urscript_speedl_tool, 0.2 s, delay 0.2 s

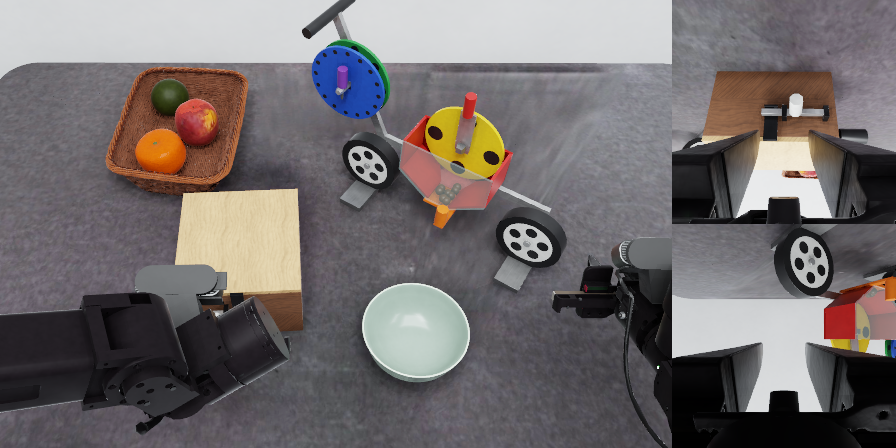R 321 576 413, 0 42 91, -100 0 0, 35. L -127 623 338, -2 77 64, -100 2 -5, 39. Camera 753, 1 78 63, 100 -1 0

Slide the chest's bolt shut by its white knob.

speedl(in_tool([0.000, 0.000, 0.000, 0.00, 0.00, 0.00]), a=5) # right
rq_move(149) # right
speedl(in_tool([-0.004, -0.003, -0.006, 0.00, 0.00, 0.00]), a=5) # left
rq_move(140) # left
